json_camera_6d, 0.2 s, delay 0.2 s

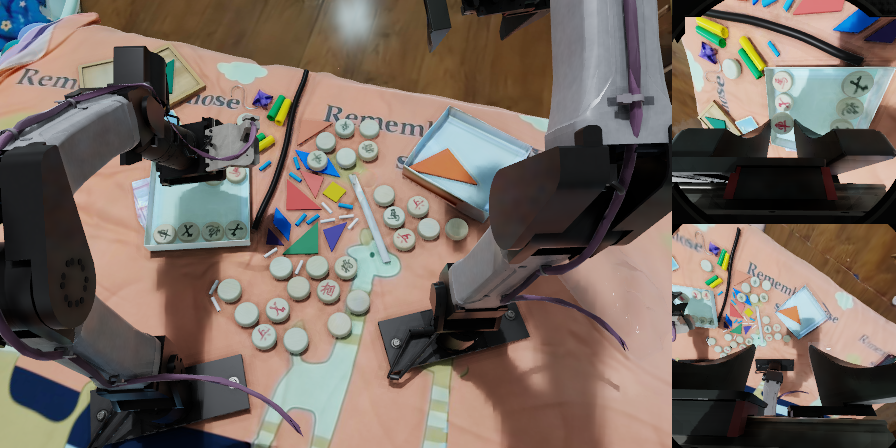R 154 -226 555, -10 0 100, 98 -20 9, 87. L -223 -93 767, 32 10 94, 6 99 -12, 36. Camera 716, 0 -44 -90
{"right": {"position": [0.154, -0.226, 0.555], "rotation": [-0.198, -0.980, -0.023, 0.975, -0.200, 0.093], "gripper": 0.087}, "left": {"position": [-0.223, -0.093, 0.767], "rotation": [0.947, -0.091, -0.309, 0.056, 0.991, -0.120], "gripper": 0.036}}

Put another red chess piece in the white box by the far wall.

{"right": {"position": [0.154, -0.226, 0.555], "rotation": [-0.198, -0.980, -0.024, 0.975, -0.200, 0.094], "gripper": 0.087}, "left": {"position": [-0.255, -0.093, 0.759], "rotation": [0.956, -0.046, -0.289, 0.037, 0.999, -0.037], "gripper": 0.000}}
